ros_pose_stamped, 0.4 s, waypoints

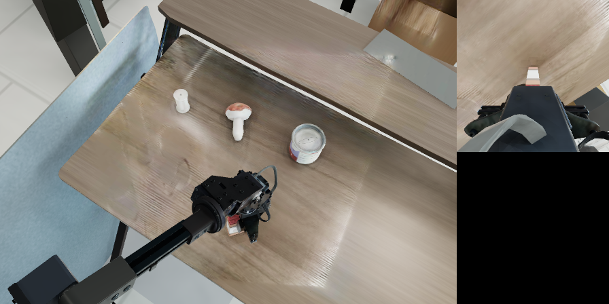R 302 -66 92, 0 1 -100, -61 -79 -1, 15. Camera 125 -160 765, 36 25 -90, 57 -82 0
pose: {position: {x: 0.3024, y: -0.0661, z: 0.0917}, orientation: {x: -0.947, y: 0.321, z: 0.002, w: 0.006}}
gripper: {position: 0.0153}

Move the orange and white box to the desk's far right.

pose: {position: {x: 0.3036, y: -0.0661, z: 0.0952}, orientation: {x: -0.947, y: 0.323, z: -0.004, w: 0.007}}
gripper: {position: 0.0051}
